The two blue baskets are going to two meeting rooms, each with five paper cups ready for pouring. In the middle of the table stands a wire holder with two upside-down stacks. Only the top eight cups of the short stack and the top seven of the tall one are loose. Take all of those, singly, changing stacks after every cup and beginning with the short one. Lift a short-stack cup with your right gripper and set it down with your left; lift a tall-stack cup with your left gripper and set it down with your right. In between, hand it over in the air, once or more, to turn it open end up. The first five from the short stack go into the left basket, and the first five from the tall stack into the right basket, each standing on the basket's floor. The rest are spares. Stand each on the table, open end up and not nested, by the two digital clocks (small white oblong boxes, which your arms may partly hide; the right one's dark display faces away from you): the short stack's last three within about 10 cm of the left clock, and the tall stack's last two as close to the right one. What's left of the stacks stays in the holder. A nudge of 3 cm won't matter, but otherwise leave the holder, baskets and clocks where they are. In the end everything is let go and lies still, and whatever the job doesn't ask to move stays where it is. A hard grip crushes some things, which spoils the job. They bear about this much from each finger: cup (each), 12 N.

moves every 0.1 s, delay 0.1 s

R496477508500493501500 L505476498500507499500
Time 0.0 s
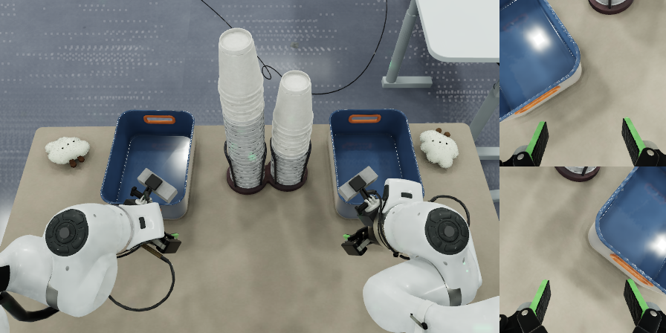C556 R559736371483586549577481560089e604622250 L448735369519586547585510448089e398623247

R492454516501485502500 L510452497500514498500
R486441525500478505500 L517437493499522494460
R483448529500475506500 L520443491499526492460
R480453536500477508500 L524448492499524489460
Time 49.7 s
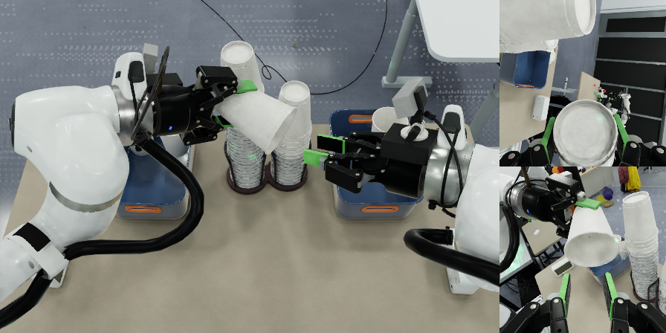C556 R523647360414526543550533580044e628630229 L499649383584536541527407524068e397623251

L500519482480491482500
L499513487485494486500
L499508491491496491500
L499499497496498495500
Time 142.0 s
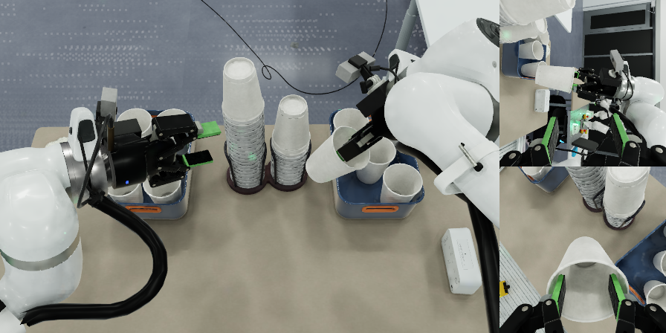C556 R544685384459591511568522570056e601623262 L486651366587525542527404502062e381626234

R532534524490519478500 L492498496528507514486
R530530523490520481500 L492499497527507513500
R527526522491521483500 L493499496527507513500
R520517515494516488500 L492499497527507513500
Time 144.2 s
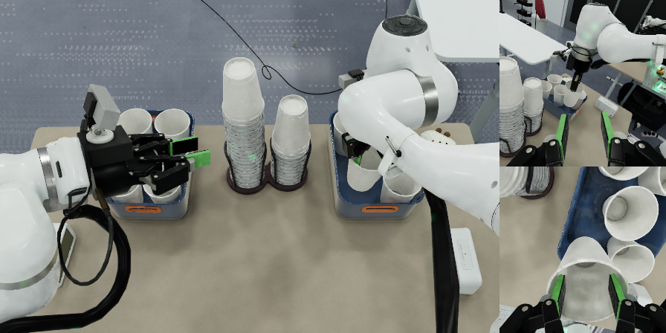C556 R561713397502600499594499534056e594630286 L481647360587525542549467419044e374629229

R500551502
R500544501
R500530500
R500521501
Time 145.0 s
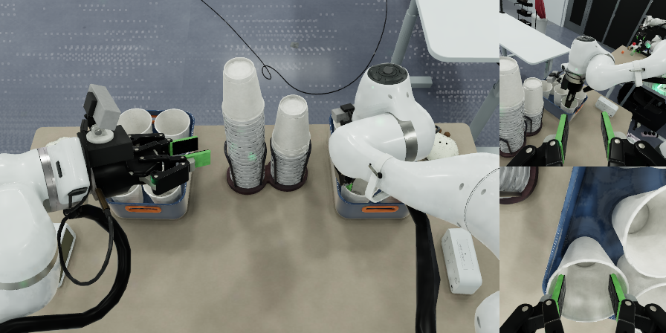C556 R561737397502600499594498534056e592633291 L481647360587525542549467419044e374629229

R500501501500500500489
hold
hold
R500500500
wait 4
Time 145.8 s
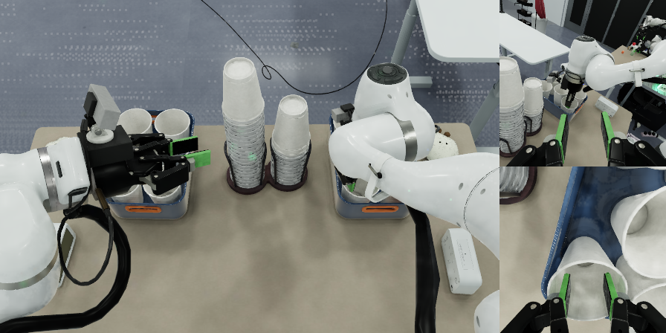C556 R561737397503600499594498534044e592633291 L481647360587525542549467419044e374629229

hold
R499478500501499500500
R498456501502499501500
R492447504507495506500
R486457507512490511500
R480471513518487515540
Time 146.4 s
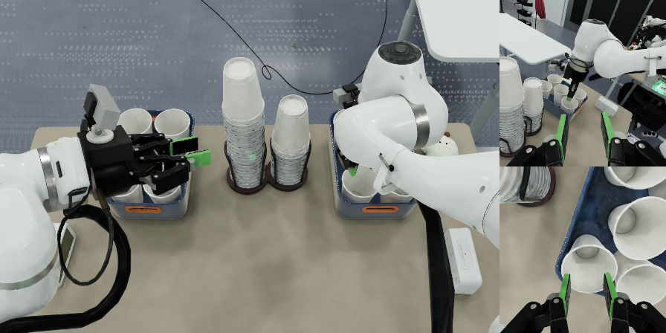C556 R558720399496600507592501539044e594629284 L481647360587525542549467419044e374629229

R476472513521485517540
R473470514522484519540
R473472513522484519533
R471472515522484519523
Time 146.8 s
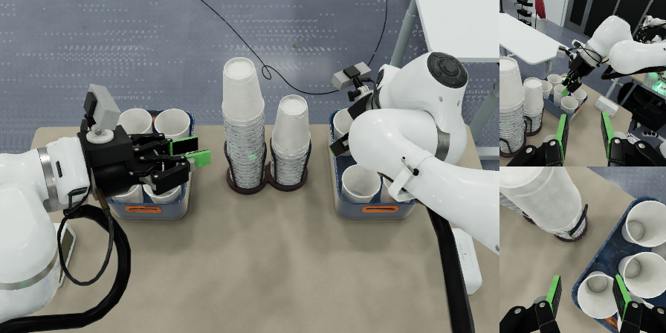C556 R548707406467589532579507560071e597626274 L481647360587525542549467419044e374629229

R469471515522484518513
R470470515521484518500
R471470515521484518500
R478478512516488514500
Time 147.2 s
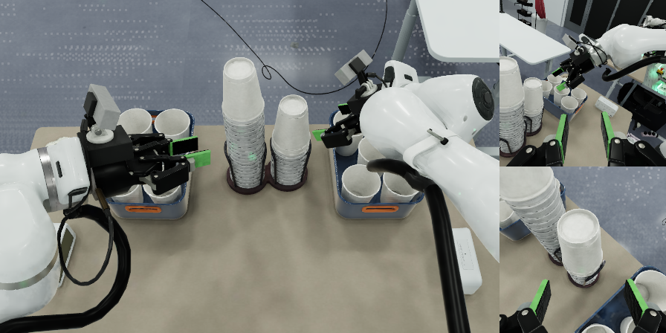C556 R537696411441568544564505577089e597625272 L481647360587525542549467419044e374629229

R485485509510492510500
R493493504504496504500
R497496502
hold
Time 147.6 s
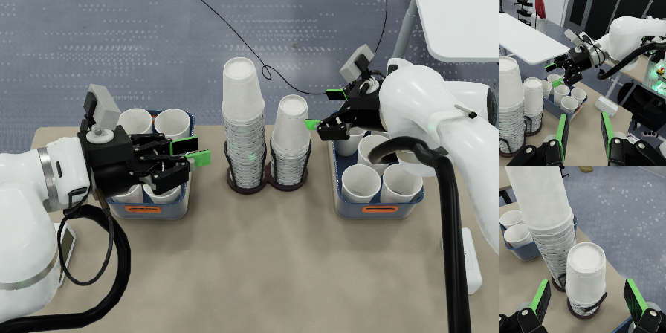C556 R531689414427550546553500585089e597626275 L481647360587525542549467419044e374629229

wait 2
R487508507
R476515515
R469521521
R470519521
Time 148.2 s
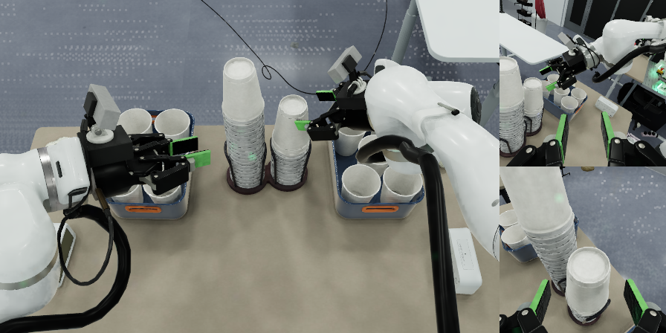C556 R524694418427551545553501585089e595628279 L481647360587525542549467419044e374629229

R482511513501501500479
R490506508501501500478
R498505502501500501481
R499507501500500501492
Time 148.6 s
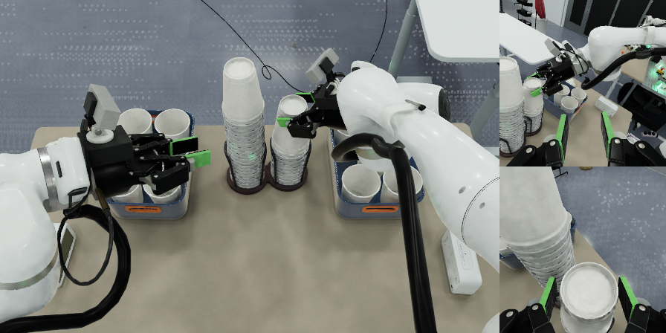C556 R517699422427551546553500584072e591631286 L481647360587525542549467419044e374629229

R500513501
R500514500
R500508500
R501507499
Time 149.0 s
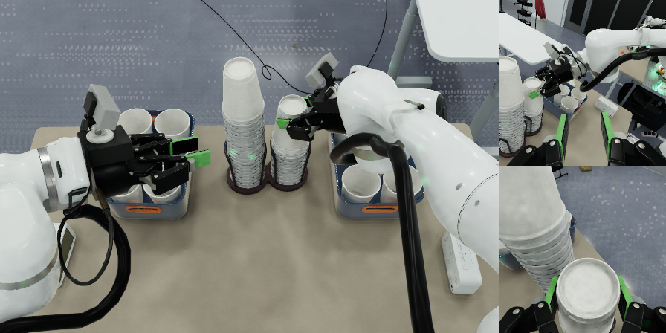C556 R517702423427550546554500584068e591632288 L481647360587525542549467419044e374629229

R501495499
R501482499
R500459499
R500444499
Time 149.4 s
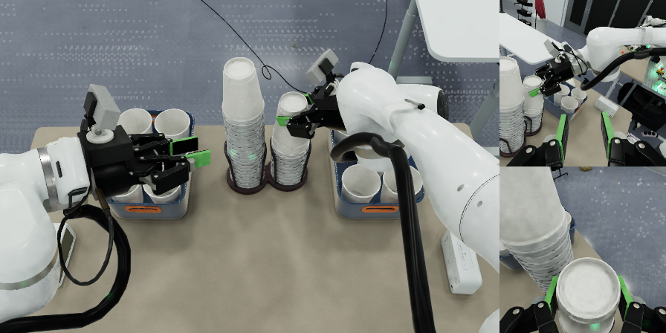C556 R517697423427550546554500584068e591631286 L481647360587525542549467419044e374629229

R501442498
R501447497
R503460486
R506471475
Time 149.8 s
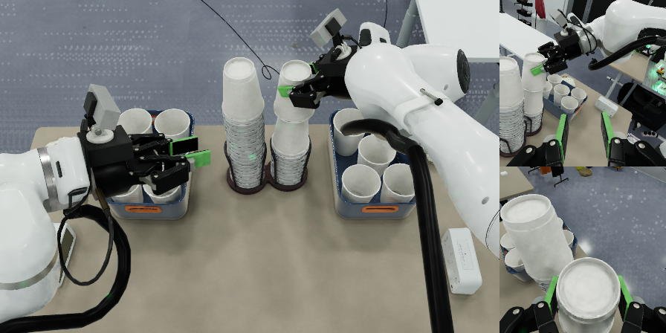C556 R517674422427550546554500584068e594628279 L481647360587525542549467419044e374629229

R509489460489505507500
R509498451479510514500
R504501457476511517500
R498496468476511517500
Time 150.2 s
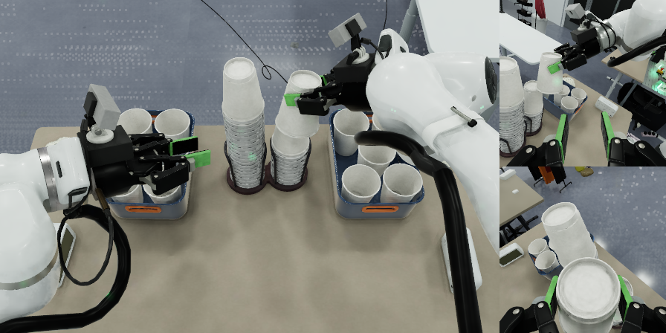C556 R520668406424549543560525576068e597624267 L481647360587525542549467419044e374629229

R491493478475511518500
R490493481475511518500
R489492480476511517500
R489492480476511517500
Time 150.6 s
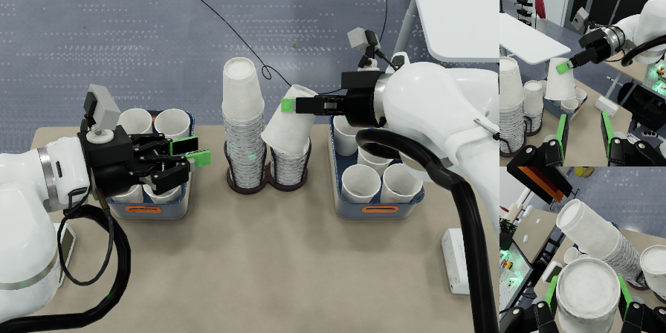C556 R517666397419544539559565548068e599623260 L481647360587525542549467419044e374629229

R489493480476511517500
R490493480476511517500
R490493480476512517500
R490492480476512517500
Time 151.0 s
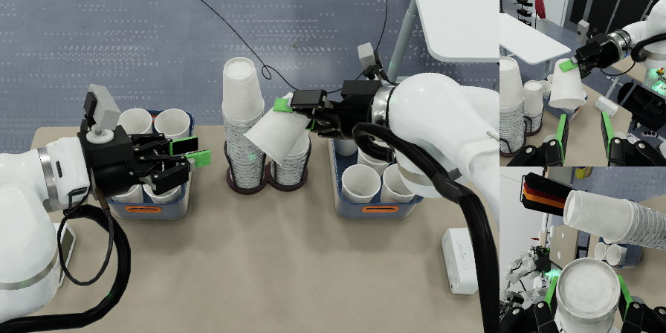C556 R512663389415538537544589510068e601623255 L481647360587525542549467419044e374629229

R490493480476512517500
R490492481476511517500
R490492482477512517500
R490493482478511516500
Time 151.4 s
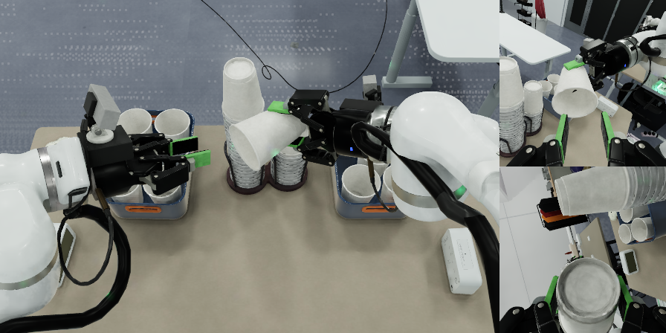C556 R508659381413530540519593469068e602623249 L481647360587525542549467419044e374629229

R493495486484508512500
R496496490489505508500
R499498497495503504500
R499500498
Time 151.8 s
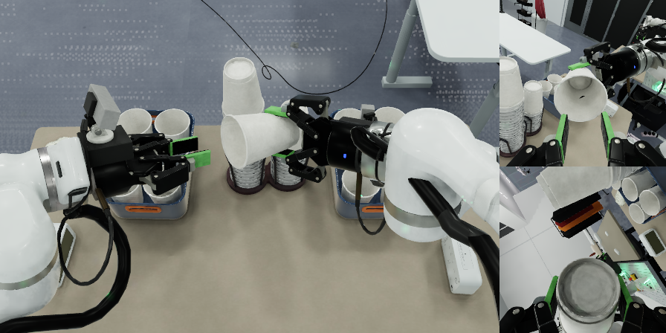C556 R505657376413526543500586448068e603623244 L481647360587525542549467419044e374629229

hold
hold
hold
L513506509500498501500
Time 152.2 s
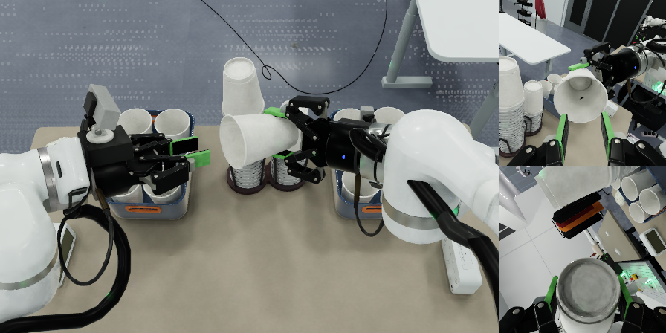C556 R505658376413526543500586448068e603623244 L481647360587525542549467419044e374629229

L527512518499497502500
L536513521
L532508517
L514501508501500499513
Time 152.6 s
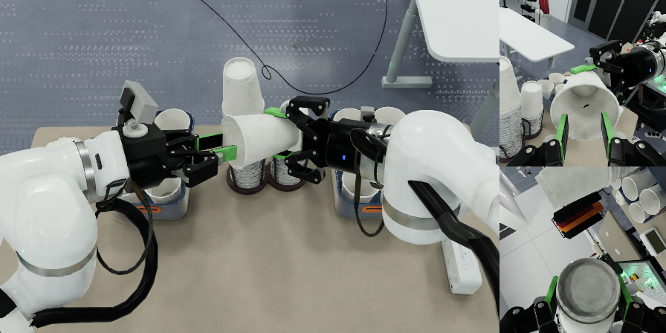C556 R505657376414526543500586448068e603623244 L492652366585528544552467421044e382625237

L504501503501500500513
L503501502501500500511
L507502504
L512503506
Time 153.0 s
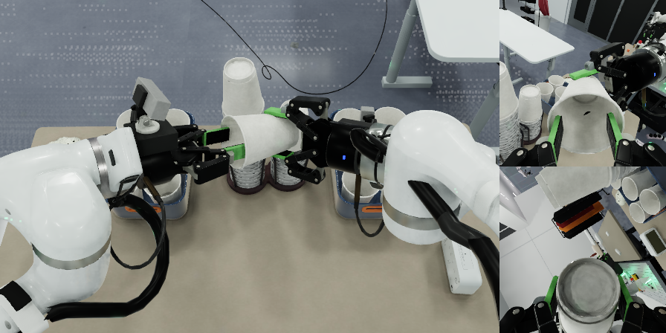C556 R505657376414526543500586448068e603623244 L495652368586528544551468420057e384624241

L512503507
L508502503
R497499497 L504502501
R496499497 L502501499
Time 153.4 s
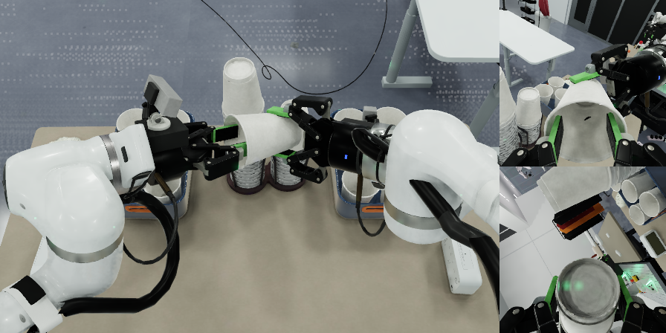C556 R506658377414526544500586448068e604623244 L498653370585527544551468420056e387624244

R497499497 L502501499
R497499498 L503501499
R498499498 L503501499
R498500498 L503501499
R498500499 L503501499
R498500499 L503501499
R498500499 L503501499
R498500499 L503501499
R498500499 L503501499
R498500499 L503501499
R498500499 L503501499
R498500499 L503501499
R499499498500500500521 L501501499
R501499498500500500521 L500500498
R512496493499500500519 L484497491
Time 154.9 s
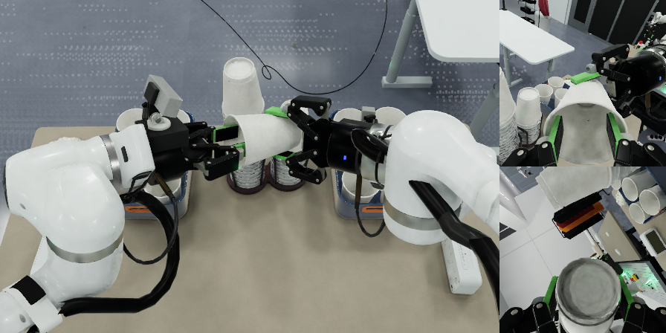C556 R505657375413526543500586449075e604623243 L498653370585527544551468420056e386624243

R528496492499501499509 L468493485499500501500
R530494489 L453500483495499505500
R526495490 L451509488492499509500
R518499495501500499500 L449521495489498513500
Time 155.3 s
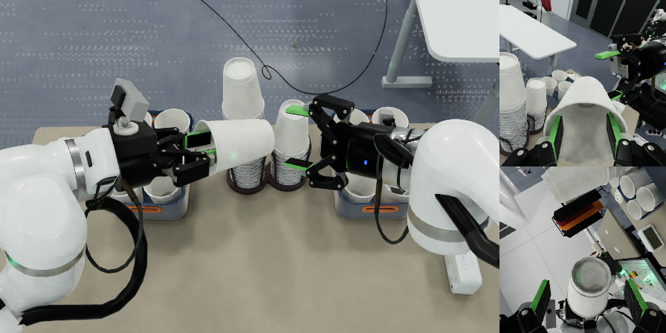C556 R513654371413526543500586448089e607624236 L484653365584533544554467422056e380626234

R516500497502500498500 L446524497487498515500
R512499496510498494500 L442527497487497516500
R511498496517496491500 L443526497488496516500
R509498496522494489460 L444525498488496515500
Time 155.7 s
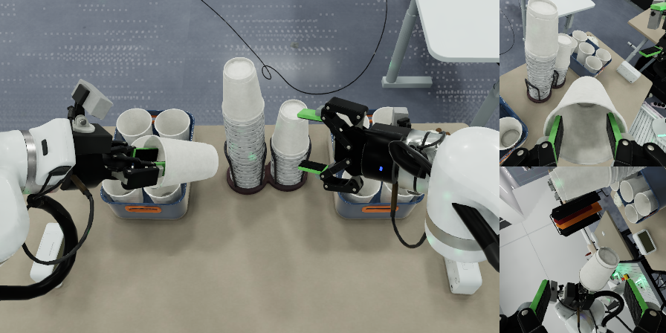C556 R517653369413526543505589455089e609625232 L464662364574554540562466430056e382628226

R508499497526493486460 L444525498488496515500
R507498496527493486460 L443524499489495515500
R507497495527493486468 L444524499489495515500
R508499495527493486478 L445524499489495514500
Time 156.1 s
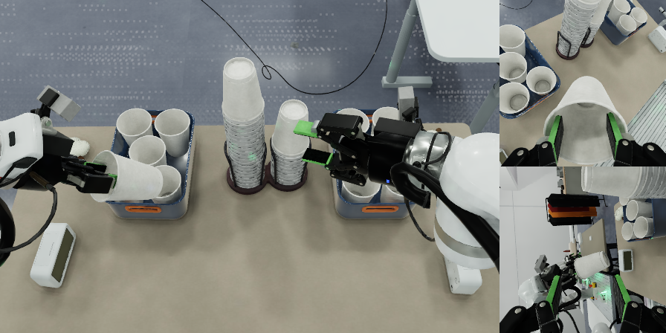C556 R518651366413526543525597492066e610626229 L440673363557575533574470440056e387628223

R507498496526492486489 L444524500489494514500
R507498496526492486500 L444524500490493514500
R507498496527493486500 L445524499490493514500
R507498495527493486500 L445524499491493513500
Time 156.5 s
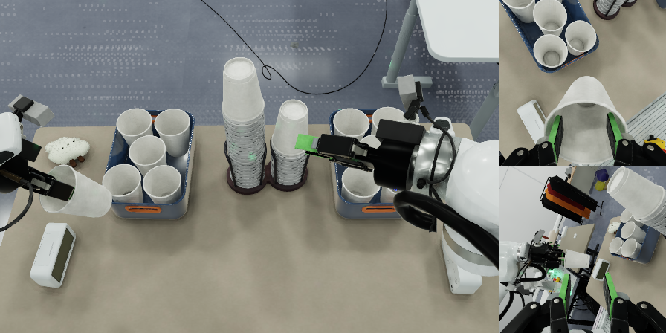C556 R520649363413526542543581540044e612627226 L412685362534591522586479454056e391626228

R507499495527493486500 L445524500491493512500e502495518
R507498497526493486500 L445524500491492512500
R508498497525494487500 L444523500490492512500
R507499498518496490500 L447522500491492511500
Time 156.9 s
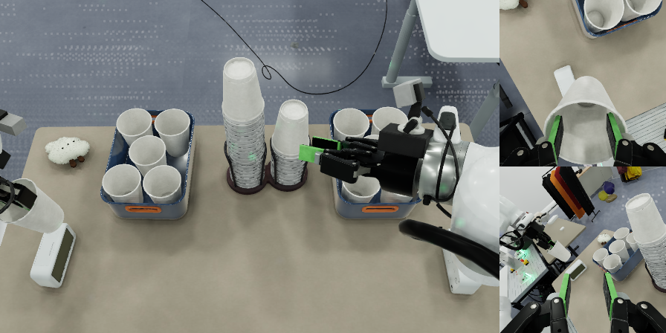C556 R521648360413526542549553569044e614628223 L391695361517598513593488466056e393624234

R506500499511497494500 L450521500491492510500
R504502502505499497500 L464516500494494507500
R504502503 L477510501496496505500
R503502503 L491502501
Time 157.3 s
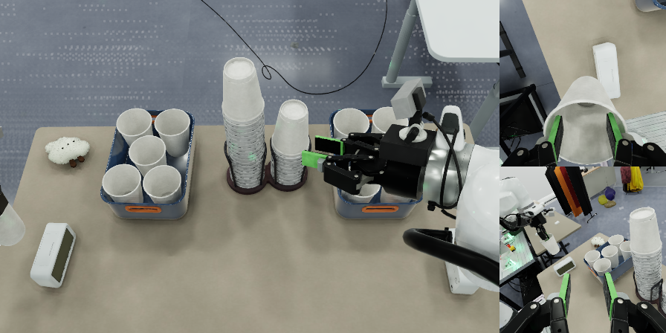C556 R522647358413526542549533580044e615629221 L370704361502600501598498478056e394623244

R503501504 L498500501
R503501504 L502499501
R504501504 L502500500
R502501502
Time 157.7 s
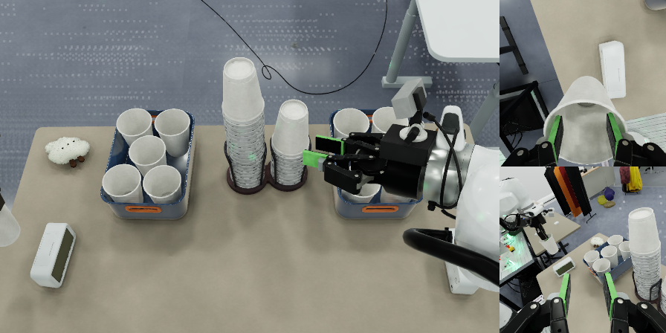C556 R522647359413526543550533580044e615629221 L368705361500600500598500480056e394623246

R501501501
hold
hold
hold
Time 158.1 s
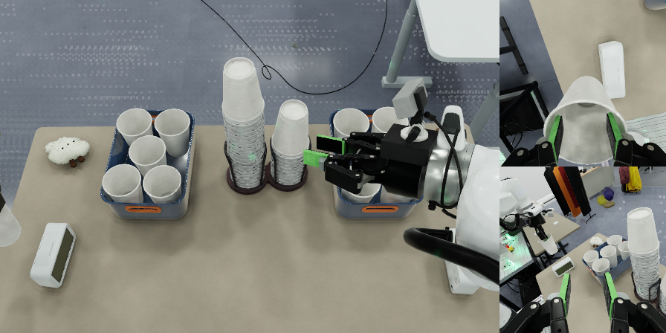C556 R523647359414526543550533580044e615629221 L368705361500600500598500480056e394623246

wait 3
L499516501500501502500
L499532500500501504500
L499551500500500504500
L499557501
L498552501
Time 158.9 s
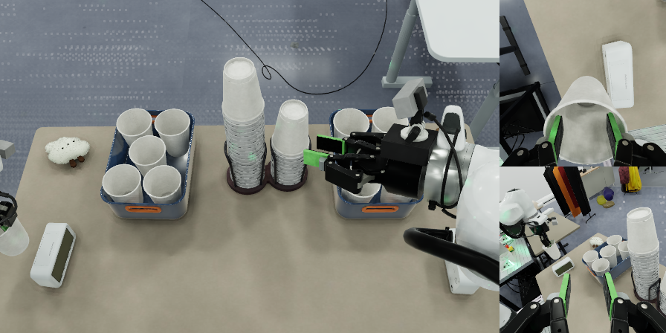C556 R523647359414526543550533580044e615629221 L368720360497600500598503479056e394623248

L497546502
L499530502
L499521501
L499510501
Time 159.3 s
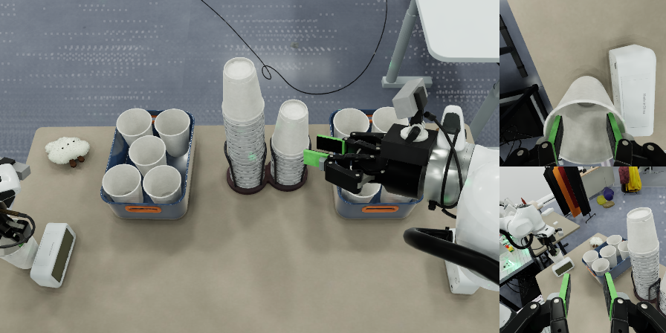C556 R523647359414526543550533580044e615629221 L368737361496600500598504479056e394623254

L499505500
L500502501500500500487
L500501501500500500487
L500500501500500500489
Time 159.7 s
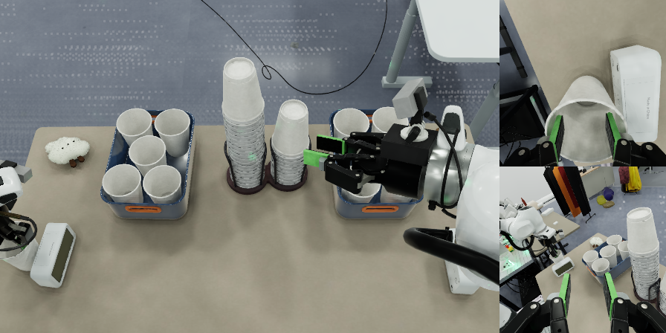C556 R523647359414526543550533580044e615629222 L368738361496600500598504479050e394623255

hold
hold
L500500500
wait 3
L502478501
L505456502501501499500
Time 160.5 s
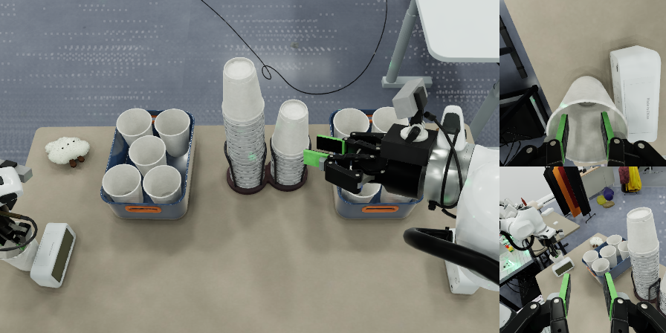C556 R523647359414526543550533580044e615629222 L368738361496600500598504479043e394623254

L520447506504503497500
L534457510507504495500
L548471517510506494540
L553471521511506493540
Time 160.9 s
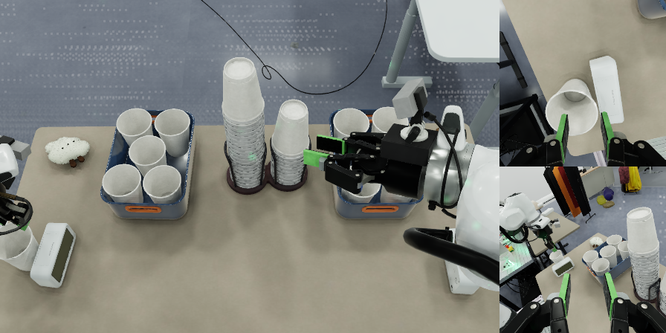C556 R523647359414526543550533580044e615629222 L375720364500600507597502475043e395623247

L555469520512507492540
L554470520512507492534
L554470521512507493525
L554470521512507493516
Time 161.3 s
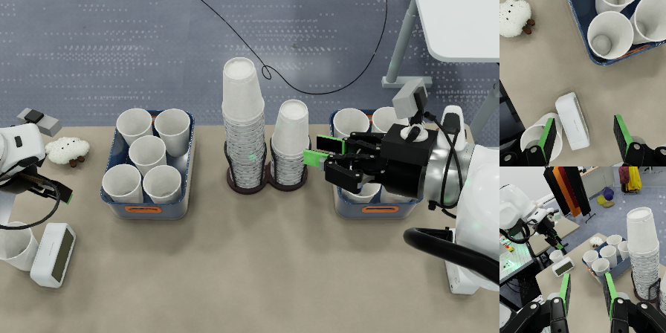C556 R523647359414526543550533580044e615629222 L401706375513596525593496464077e394623241

L555470522512507492507
L554470521512507492500
L554470521512507492500
L555469522512507493500
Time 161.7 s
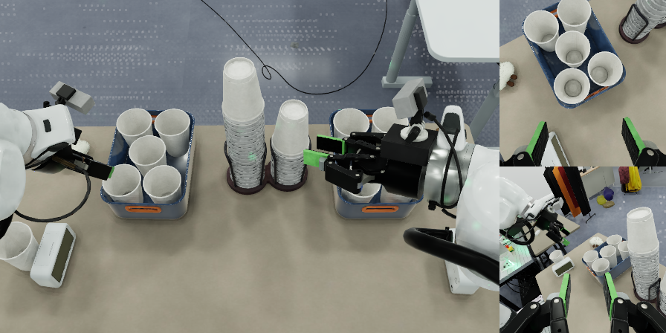C556 R523647359414526543550533580044e615629222 L424693384527588540588494453089e394623241

L554470522512507493500
L554470522512507492500
L554470522512507492500
L554469523512507492500
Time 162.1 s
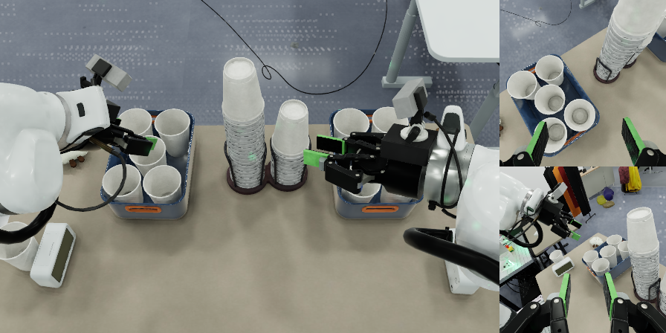C556 R523647359414526543550533580044e615629222 L448679394541576551582495443089e395623246

L555469523512507492500
L555469523512507492500
L552470522511507493500
L551470522511507493500
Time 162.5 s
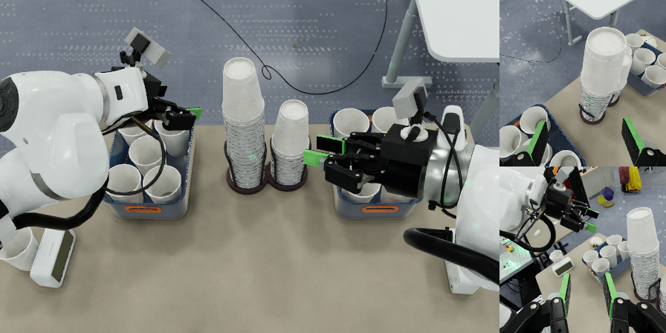C556 R523647359414526543550533580044e615629222 L471666403554561559575497434089e399623255

L537477517509505494500
L525485512506503496500
L509493504502502499500
L502496500
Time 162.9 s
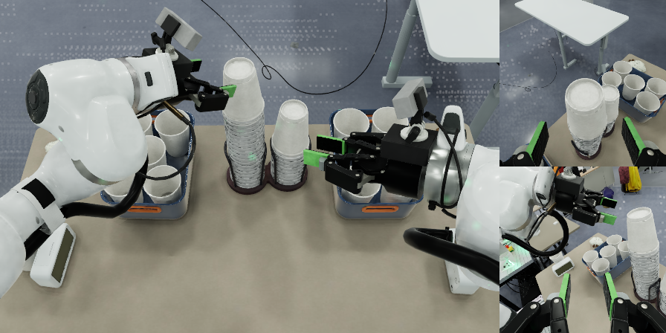C556 R523647359414526543550533580044e615629222 L485658409561550561571500429089e405624263

L498500499
hold
hold
hold
hold
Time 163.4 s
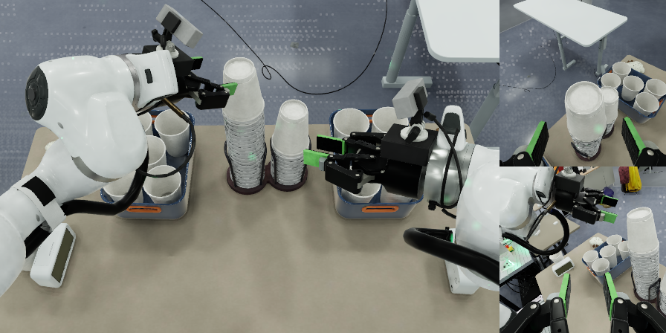C556 R523647359414526543550533580044e615629222 L485658410562550561570500429089e405624264

hold
L510508510
L520515519
L528519528
L527517528
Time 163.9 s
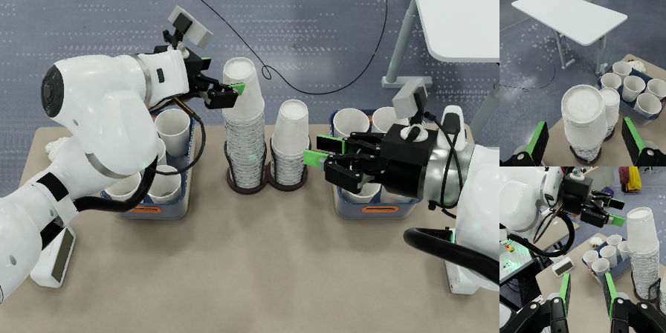C556 R523647359414526543550533580044e615629222 L490662414561551560570500429089e408625268

L517510517501500499479
L508506510501499499479
L502505503501499499481
L501508501500500500491
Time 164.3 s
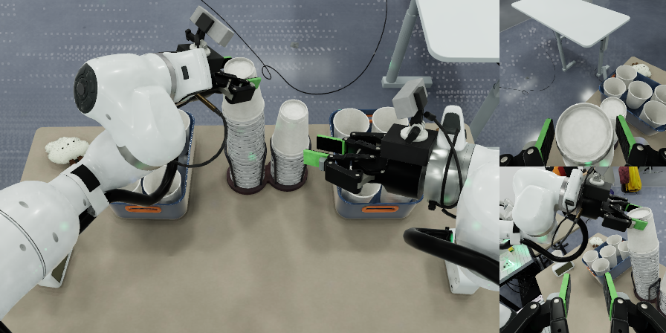C556 R523647359414526543550533580044e615629222 L496667420561550561570500429072e414628275

L501513501
L500514501
L500510501
L500509501
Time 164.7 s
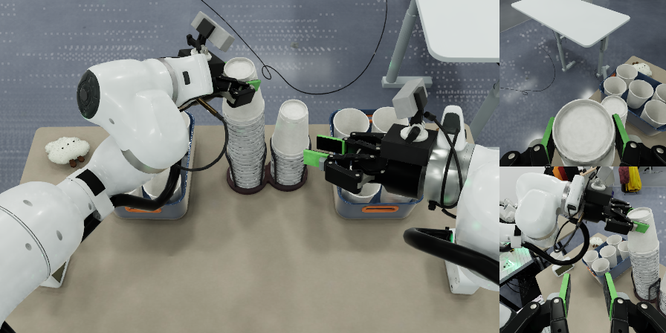C556 R523647359414526543550533580044e615629222 L497670420562550561570500429068e415628276

L500496501
L500484501
L500460501
L499445500
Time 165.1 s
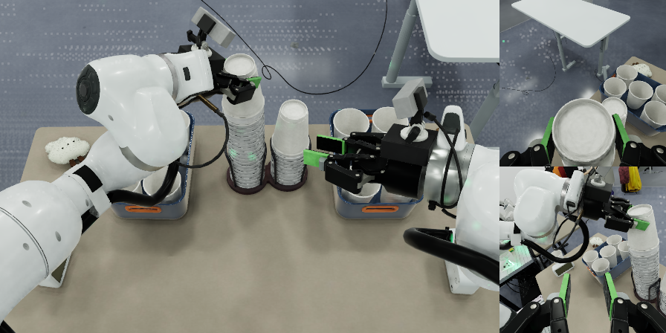C556 R523647359414526543550533580044e615629222 L497665420561550561570500429068e414628276

L499442499
L500447499
L502461488
L502472477
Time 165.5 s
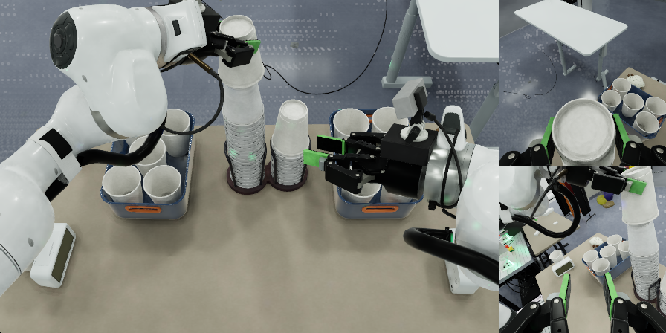C556 R523647359414526543550533580044e615629222 L496642419562550561570500429068e412627273

L501490467490496491500
L500499465480492483500
L500507468477491481500
L502506470477491481500
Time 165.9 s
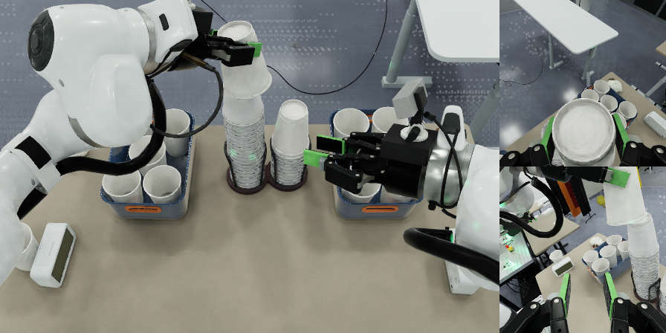C556 R523647359414526543550533580044e615629222 L497638406565551556573475437068e407624265

L502510475478491481500
L501513479478491481500
L501514481477491481500
L502513481477491481500
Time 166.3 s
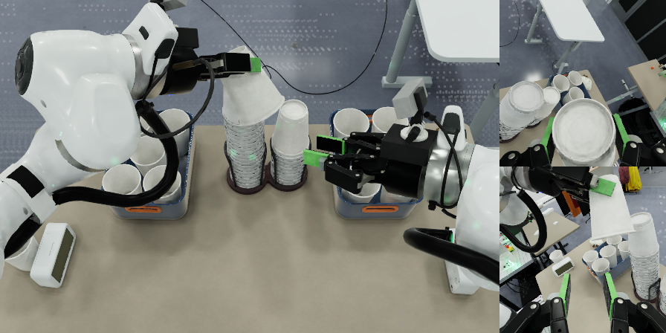C556 R523647359414526543550533580044e615629222 L498642396573549548568437462068e402623259

L501513481478491481500
L501514481478491480500
L501514482478491480500
L501514482478491481500
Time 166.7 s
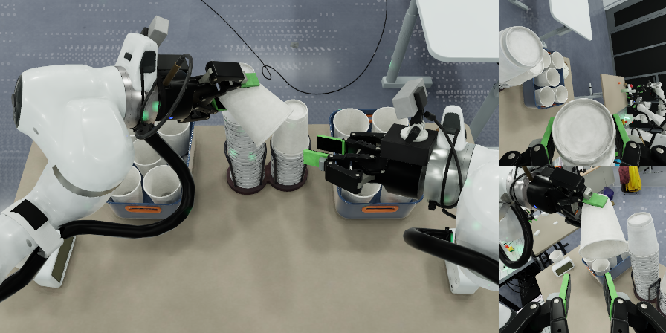C556 R523647359414526543550533580044e615629222 L498647389579543544551414492068e399623255

L500513482478491481500
L500513482478491480500
L500513483479491481500
L501512484479491482500
